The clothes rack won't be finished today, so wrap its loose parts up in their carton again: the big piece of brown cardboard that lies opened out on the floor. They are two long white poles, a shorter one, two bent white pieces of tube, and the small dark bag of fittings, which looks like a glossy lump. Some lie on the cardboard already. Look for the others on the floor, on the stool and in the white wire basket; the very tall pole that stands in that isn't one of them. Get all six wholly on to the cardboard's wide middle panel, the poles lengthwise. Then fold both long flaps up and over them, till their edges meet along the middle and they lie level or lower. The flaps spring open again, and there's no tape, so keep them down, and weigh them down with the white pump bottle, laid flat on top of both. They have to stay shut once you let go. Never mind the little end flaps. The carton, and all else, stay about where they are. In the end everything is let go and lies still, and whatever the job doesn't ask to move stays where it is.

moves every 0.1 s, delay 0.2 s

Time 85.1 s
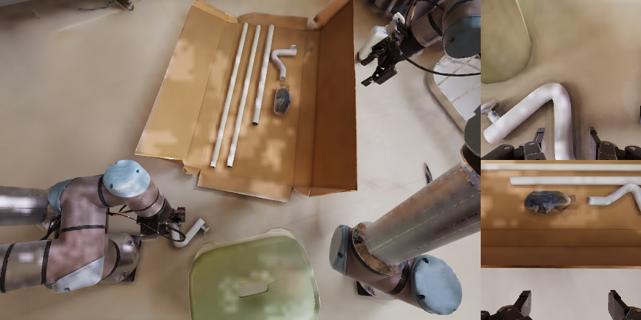C570 R603651389458591506516501599086 L441680261502597475402498483050

hold
hold
hold
L501505499
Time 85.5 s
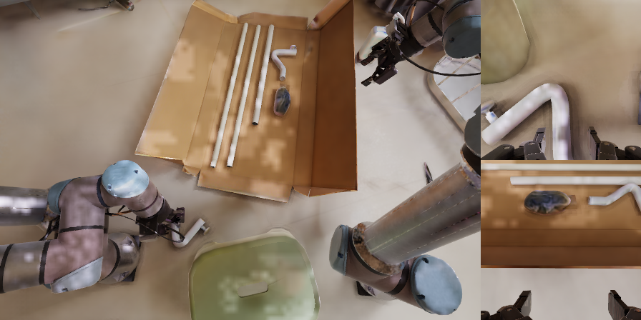C570 R603651389458591506516501599086 L440680260502597475401498483050

L504515499499500499500
L506525498499500498500
L507527498
L505522498
L503515499
L502508499
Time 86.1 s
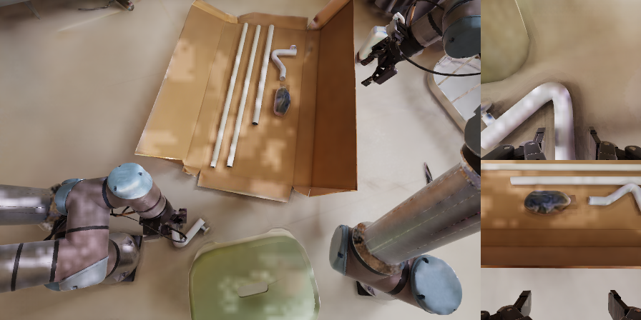C570 R603651389458591506516501599086 L442685260503597475401499483050

L501504500
hold
hold
hold
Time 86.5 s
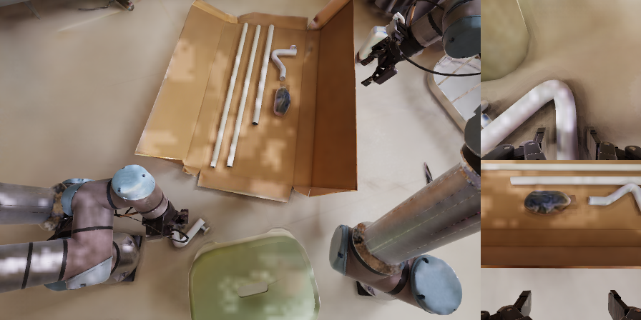C570 R603651389458591506516501599086 L442687260503597474401499483050

hold
hold
hold
L500500500500499499460
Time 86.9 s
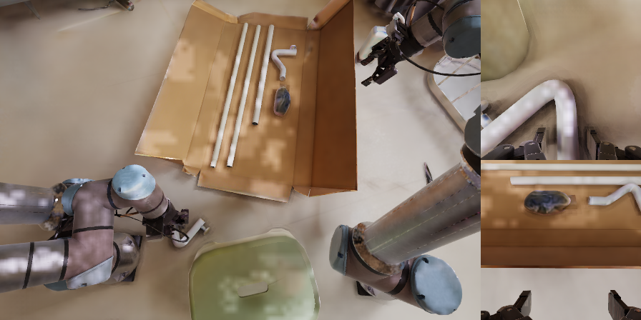C570 R603651389458591506516501599086 L442688260504597474401499483050

L500500500500500499460
L500500500500500499460
hold
L500499500500500500467
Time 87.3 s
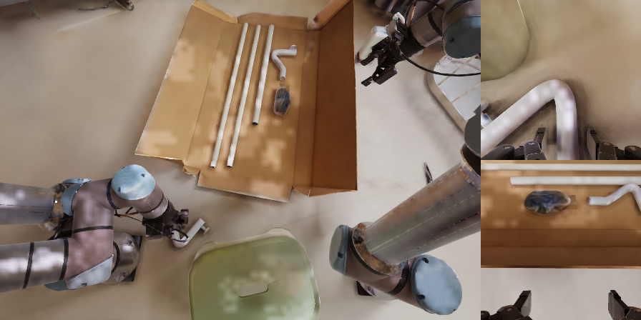C570 R603651389458591506516501599086 L442688260504597474401500483033

L500500500500500500483
L500500500500500500484
L500500500500500500484
L500500500500500500484
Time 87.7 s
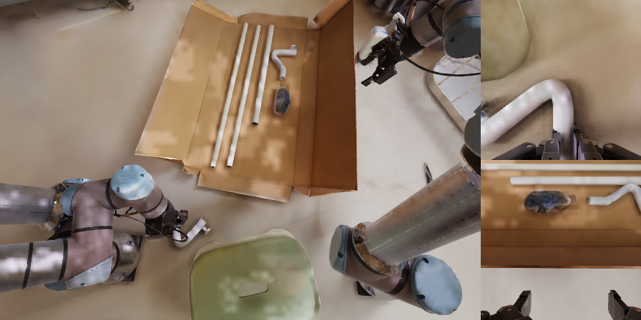C570 R603651389458591506516501599086 L442687260505596474401500483016

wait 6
L500495500
L500490499
L500484500
L501479500
L501480500
L501484500
L501490500
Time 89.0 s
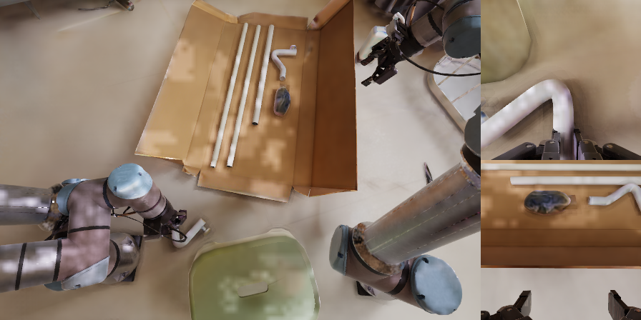C570 R603651389458591506516501599086 L442684260504596474401500483016

L500494500
L501497500
L501498500
hold
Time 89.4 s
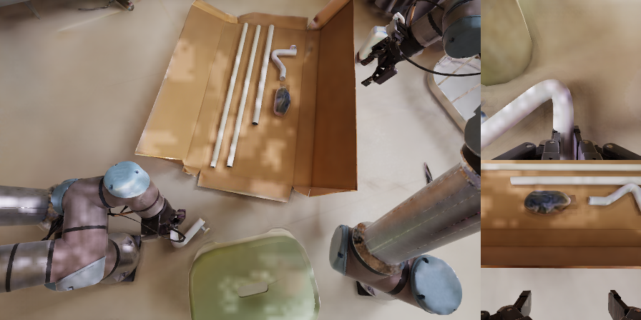C570 R603651389458591506516501599086 L442682260504596474401500483016

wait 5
L501499500
L506495503501503500490
L514490508502506500490
L525483514503510500490
L536477521504514499490
L547471528504518499490
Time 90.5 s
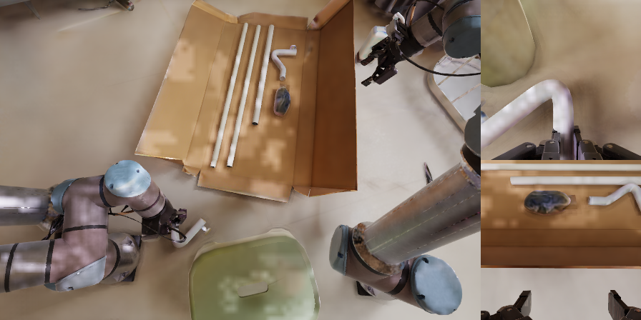C570 R603651389458591506516501599086 L444680261504597475401500486016

L557467536504522499490
L566465543505526499490
L574466550505529500490
L580468557505532500490
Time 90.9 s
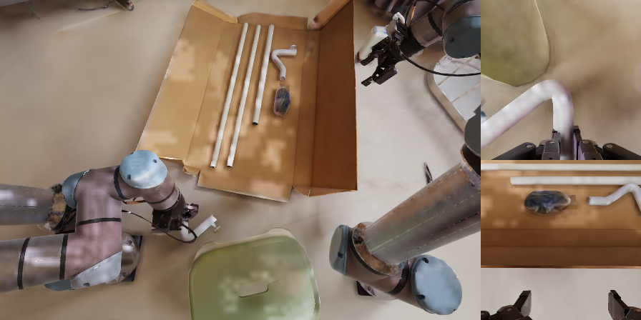C570 R603651389458591506516501599086 L454673266502597477400502499016

L585472564504534500490
L588477570504536501490
L589483576503538501490
L588490580502539502490
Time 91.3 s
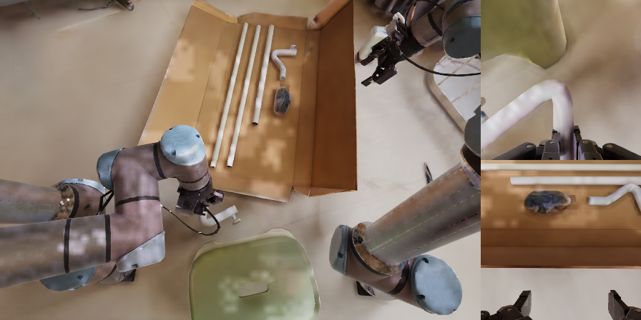C570 R603651389458591506516501599086 L475664281496598482404501528016

L585498584501539503490
L581505586500539503490
L575512586499538504490
L568518585498536504490
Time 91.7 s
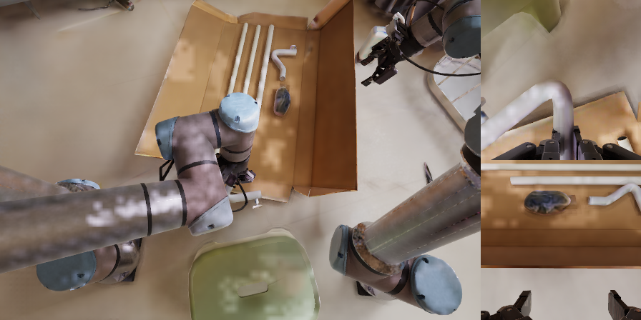C570 R603651389458591506516501599086 L497662300489598486418499557016

L560523582497534504490
L552527578497532504490
L543529571496529504490
L535529564497526504490
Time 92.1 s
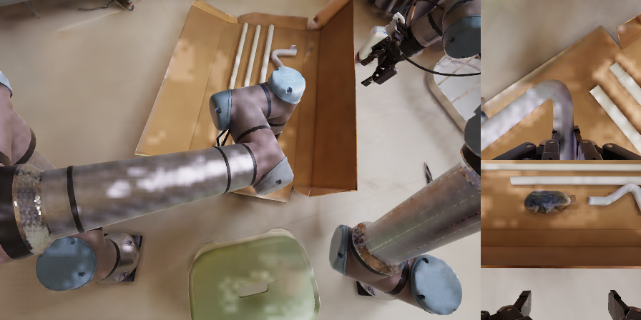C570 R603651389458591506516501599086 L513665320483598489438498579016

L528527554497522503490
L520523544497518503490
L514518532498513502490
L508512521498508502490
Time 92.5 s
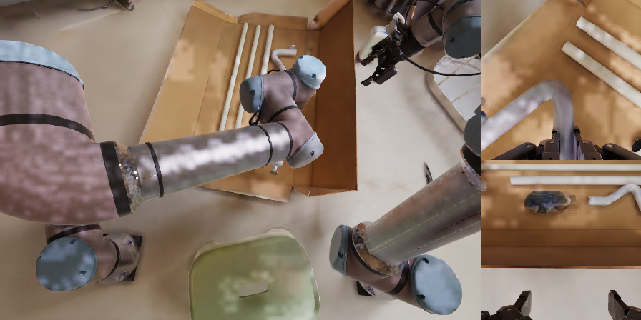C570 R603651389458591506516501599086 L521672335478597490456499590016

L503508513499505501490
L501505507
L499503504
L499502503
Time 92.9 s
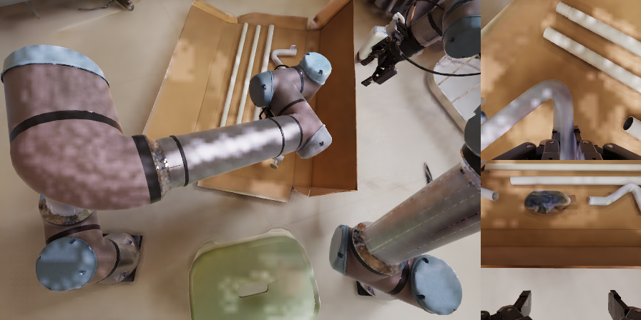C570 R603651389458591506516501599086 L524674339476597490463500593016

L499501502
L499501502
hold
hold
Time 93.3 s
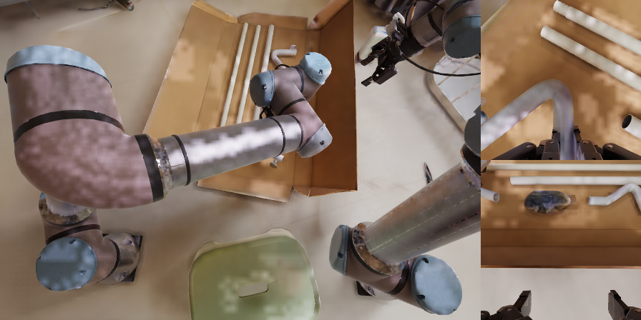C570 R603651389458591506516501599086 L523675340476597491463500593016

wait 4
L500512500
L500533500
L500545499
L500540499
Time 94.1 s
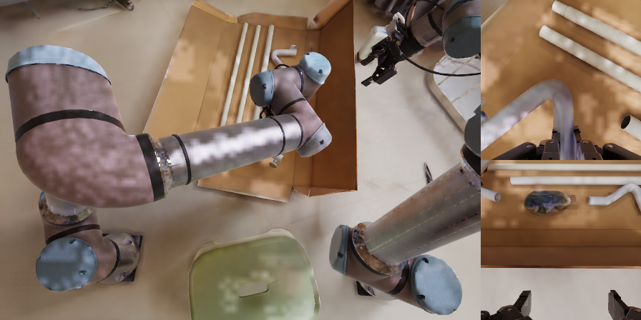C570 R603651389458591506516501599086 L523676340476597491463500593016

L500529499
L500517499
L500509499
L500505499
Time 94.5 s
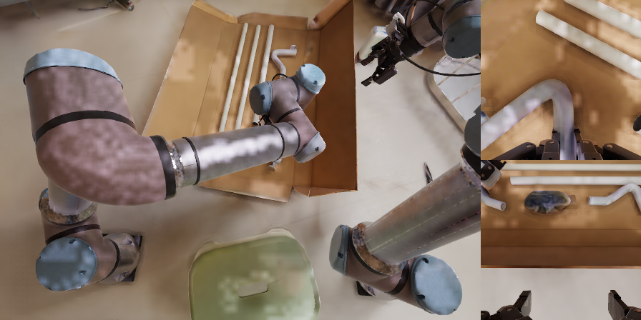C570 R603651389458591506516501599086 L523685340476597491463500593016

L500502499
hold
hold
hold
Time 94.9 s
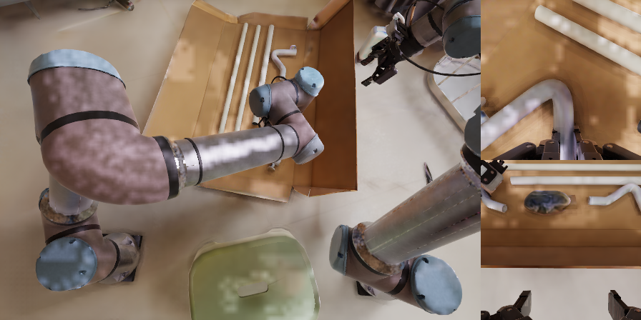C570 R603651389458591506516501599086 L523686340476597491463500593016

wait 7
L500499501500500500534
L500500501500500500534
L500500501500500500534
L500500501500500500534
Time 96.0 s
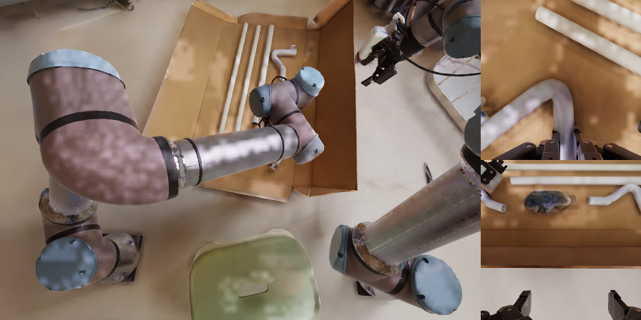C570 R603651389458591506516501599086 L523686340476597491463500593016

L500494500500500500522
L499488500500500500506
L499489500
L499484500
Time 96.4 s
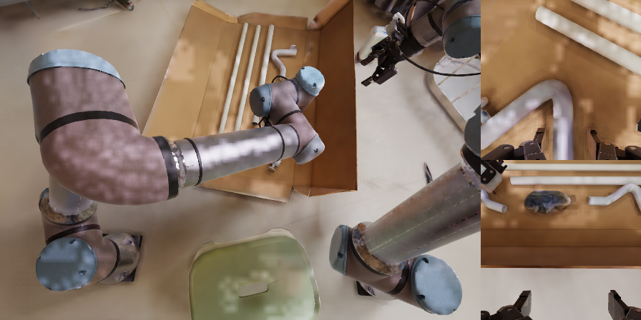C570 R603651389458591506516501599086 L523685340476597491463500593050

L500482500
L500479500
L500481500
L500480500
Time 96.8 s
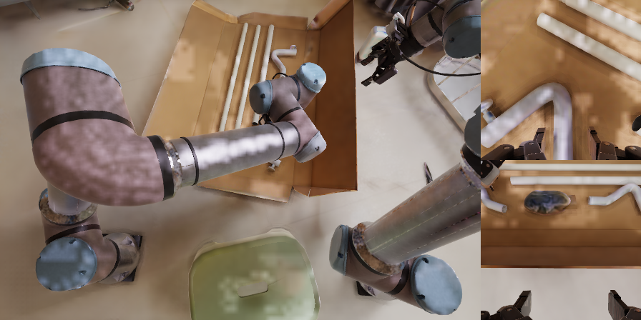C570 R603651389458591506516501599086 L523681340476597491463500593050

L500479500
L500478500
L500477500
L499478500
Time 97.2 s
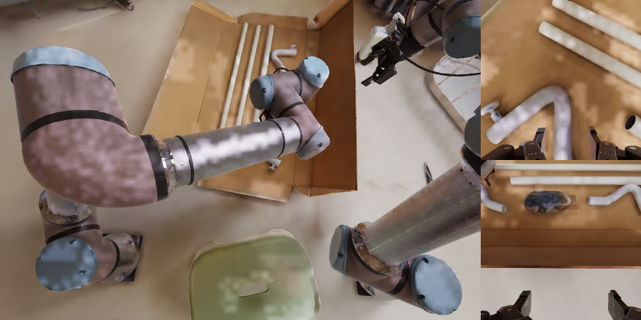C570 R603651389458591506516501599086 L523676340476597491463500593050

L499484500
L499489500
L500494500
L500497500
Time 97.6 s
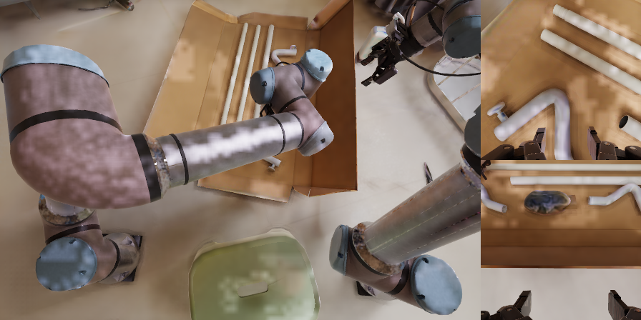C570 R603651389458591506516501599086 L523672340476597491463500593050

hold
hold
hold
hold
